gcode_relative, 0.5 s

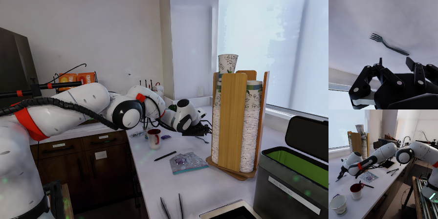R 910 145 42, 60 17 -78, -44 89 -14, 68. Camera 130 -562 511, 55 79 -27, 81 -58 -5

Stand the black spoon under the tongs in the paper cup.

G91 G1 X0.0 Y0.2 Z-1.0 A0.0 B0.0 C0.0 S68.4
